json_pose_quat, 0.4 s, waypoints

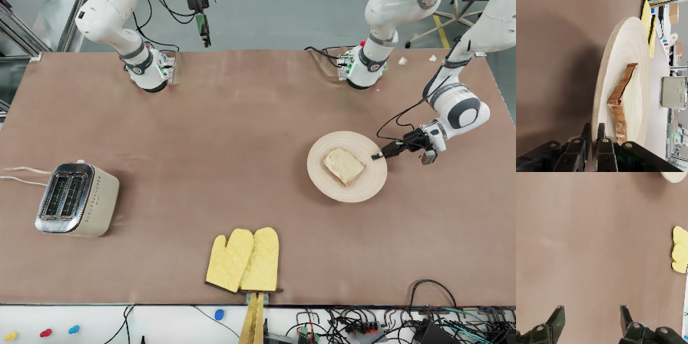R 59 -185 266, 60 10 -79, 78 13 61, 59. L 467 476 96, 25 -83 -50, 11 -49 87, 7. Camera 826 28 938, -33 -2 -94, 0 100 -2
{"right": {"position": [0.059, -0.185, 0.266], "rotation": [0.209, 0.612, 0.722, 0.248], "gripper": 0.059}, "left": {"position": [0.467, 0.476, 0.096], "rotation": [0.493, 0.859, 0.113, 0.082], "gripper": 0.007}}

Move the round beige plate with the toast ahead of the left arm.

{"right": {"rotation": [0.209, 0.611, 0.723, 0.247], "gripper": 0.060}, "left": {"position": [0.546, 0.621, 0.084], "rotation": [0.500, 0.831, 0.209, 0.127], "gripper": 0.000}}
